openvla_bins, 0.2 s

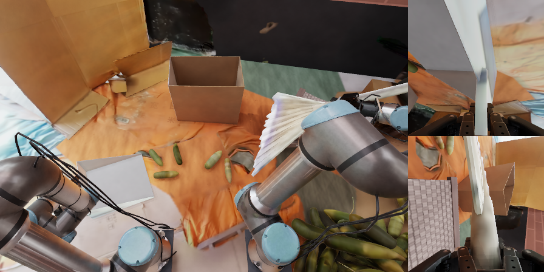R 547 -135 1033, -63 -29 72, -40 -67 -62, 40. L -590 193 1119, 3 -34 94, -97 20 11, 19. Camera 1239, -2 -51 -86

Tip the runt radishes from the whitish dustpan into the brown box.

128 128 128 128 128 128 0 129 130 130 128 128 128 1
